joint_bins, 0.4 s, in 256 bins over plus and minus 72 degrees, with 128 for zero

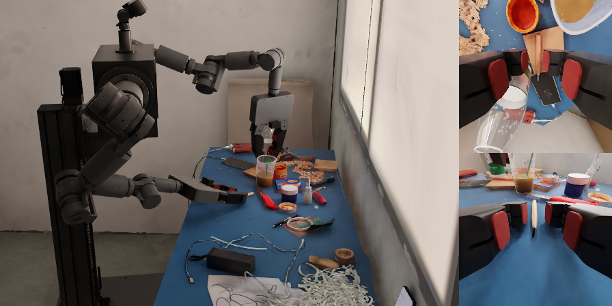R joints -134 105 57 -98 -13 -1 -23, 381 100 23, 80 47 -37, 50 -86 0, 46. L joints -158 -97 140 -43 -38 106 33, 538 337 80, -5 15 -99, -95 -30 0, 40. Camera 76 -1767 884, 13 93 -34, 99 -14 0

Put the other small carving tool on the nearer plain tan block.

128 128 128 129 128 127 127 0 137 135 123 88 124 151 95 128
